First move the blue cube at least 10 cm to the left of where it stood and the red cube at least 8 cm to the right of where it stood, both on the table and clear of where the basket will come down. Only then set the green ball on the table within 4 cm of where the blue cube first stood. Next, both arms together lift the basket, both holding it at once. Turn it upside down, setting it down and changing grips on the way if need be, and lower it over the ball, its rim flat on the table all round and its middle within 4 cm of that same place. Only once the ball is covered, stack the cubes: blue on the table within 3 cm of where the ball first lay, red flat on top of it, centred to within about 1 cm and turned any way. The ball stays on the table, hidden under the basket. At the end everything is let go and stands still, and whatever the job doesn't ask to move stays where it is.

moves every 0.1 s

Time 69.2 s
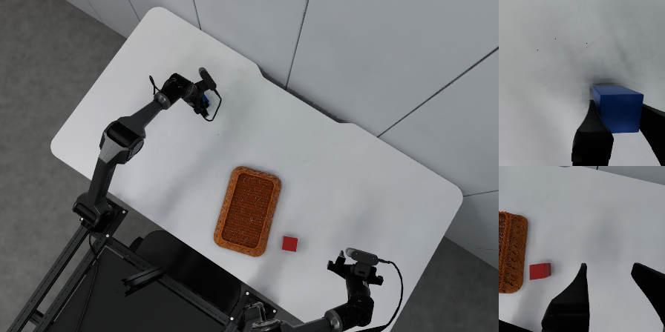C581 R582812229517586549596497471065 L459853365515598512558501419059

L497508496498500501517
L497508496
L497507496
L497506496
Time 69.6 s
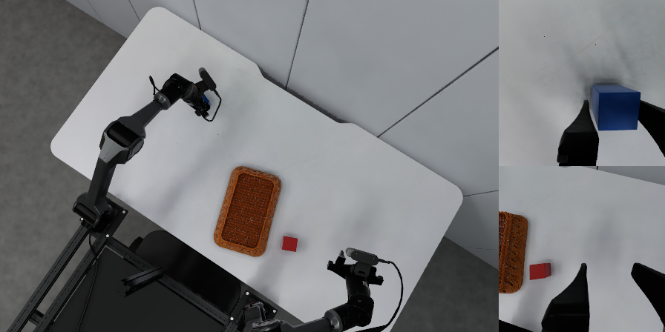C581 R582812229517586549596497471065 L459854365515598511558501419068

L498505497
L498490498
L497476497
L495455496
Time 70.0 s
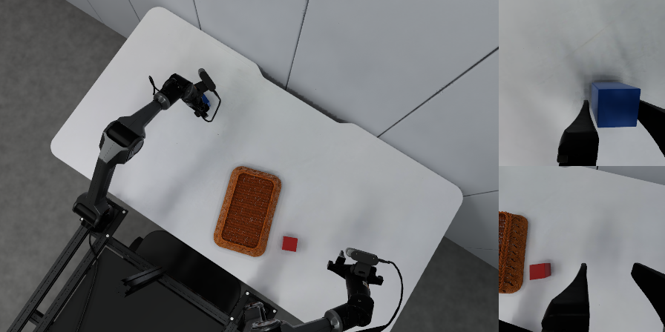C581 R582812229517586549596497471065 L458852363514599510558500419068

L495436496
L499435491502501498500
L504441485502502497500
L511463475502504497500
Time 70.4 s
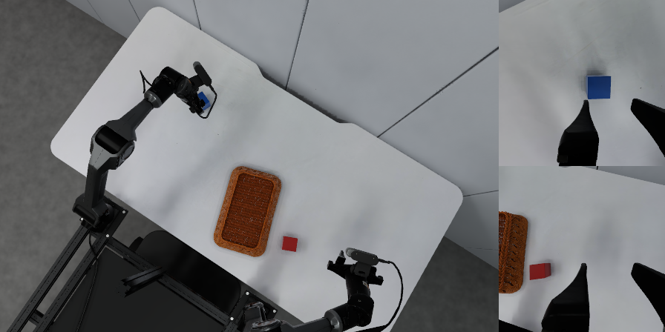C581 R582812229517586549596497471065 L457834361516598511557500418068

L517481466501505496500
L523493460500506496500
L526495461502507494500
L527493463503507493500
